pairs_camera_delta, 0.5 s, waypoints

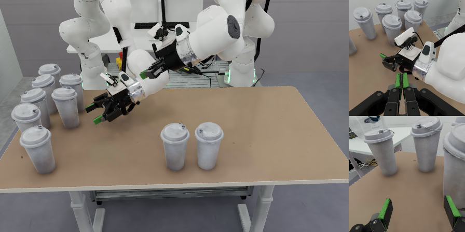R -316 1 1116, -83 51 -25, -52 -50 70, 81. L -103 -139 1007, -78 31 54, 31 -56 77, 0. Camera 729, 0 -81 -58

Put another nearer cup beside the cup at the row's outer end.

R: position x=-26 y=-123 z=+165 rotation rx=+0.0 ry=-0.3 rz=-0.2 grip=+1 | L: position x=+0 y=+0 z=+0 grip=+1
